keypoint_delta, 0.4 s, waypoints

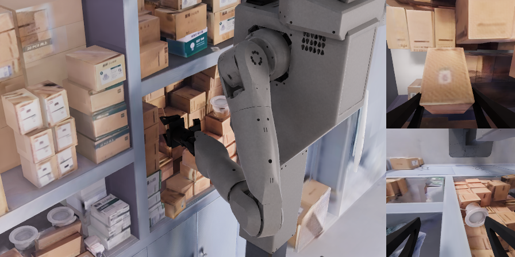R 289 783 1890, -3 100 -3, -69 -4 -73, 90. L -109 935 1687, -62 9 78, 9 100 -5, 63. Camera 1284, 0 49 87, 100 0 0

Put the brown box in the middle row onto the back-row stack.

R500500500497500497503500503 L460493551474486483477496475
